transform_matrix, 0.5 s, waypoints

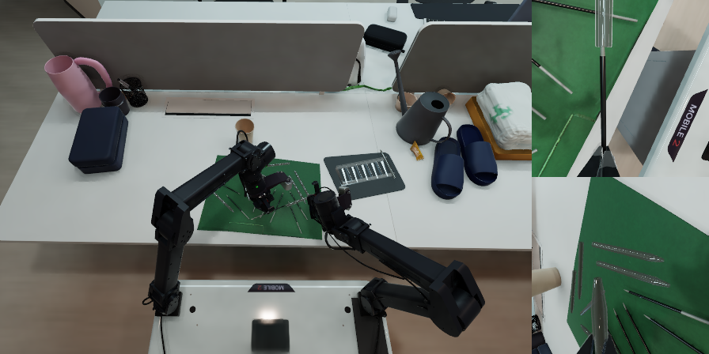R 307 -134 104, 74 21 -64, -60 -23 -77, 8. L 258 9 115, -32 -31 -89, -82 -38 43, 2. Camera -102 11 958, 49 0 -87, 0 -100 0
right matrix: 0.311 -0.598 0.739 0.307 -0.950 -0.229 0.214 -0.134 0.041 -0.768 -0.639 0.104; gripper: 0.008
left matrix: 0.470 -0.822 -0.323 0.258 -0.873 -0.377 -0.310 0.009 0.133 0.428 -0.894 0.115; gripper: 0.002

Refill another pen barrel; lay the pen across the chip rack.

right matrix: 0.315 -0.594 0.740 0.306 -0.949 -0.226 0.221 -0.131 0.036 -0.772 -0.635 0.105; gripper: 0.000
left matrix: 0.471 -0.819 -0.327 0.259 -0.871 -0.374 -0.318 0.006 0.138 0.435 -0.890 0.113; gripper: 0.000
